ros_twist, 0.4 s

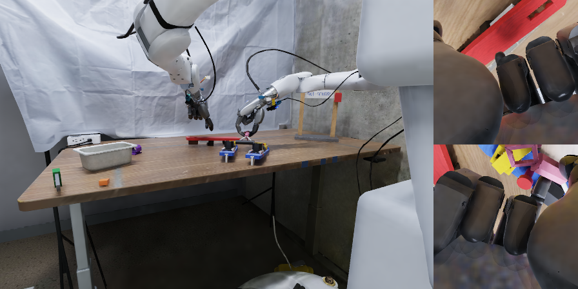R 507 17 74, 4 -1 -100, -62 -78 -2, 14, tips -65 -153 217, -65 -175 218, -31 -144 124, -10 -148 122, 4 -150 111. L 631 149 97, -1 -15 -99, 99 -10 0, 66, tips -61 124 229, -59 203 230, -23 143 133, -3 147 129, 11 154 117. Camera -321 512 228, 90 -39 -20, -40 -92 0

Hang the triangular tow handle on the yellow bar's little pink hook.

right_twist: {linear: {x: -0.008, y: 0.008, z: -0.028}, angular: {x: 0.04, y: 0.04, z: 0.00}}
right_gripper: {position: 0.000}
right_thumb: {thumb_x: 0.000, thumb_y: 0.000, thumb_z: 0.000}
right_index: {index_x: 0.000, index_y: 0.000, index_z: 0.000}
right_middle: {middle_x: 0.000, middle_y: 0.000, middle_z: 0.000}
right_ring: {ring_x: 0.000, ring_y: 0.000, ring_z: 0.000}
right_little: {little_x: 0.000, little_y: 0.000, little_z: 0.000}
left_twist: {linear: {x: 0.000, y: 0.000, z: 0.000}, angular: {x: 0.00, y: 0.00, z: 0.00}}
left_gripper: {position: 0.068}
left_thumb: {thumb_x: 0.000, thumb_y: 0.000, thumb_z: 0.000}
left_index: {index_x: 0.000, index_y: 0.000, index_z: 0.000}
left_middle: {middle_x: 0.000, middle_y: 0.000, middle_z: 0.000}
left_ring: {ring_x: 0.000, ring_y: 0.000, ring_z: 0.000}
left_little: {little_x: 0.000, little_y: 0.000, little_z: 0.000}
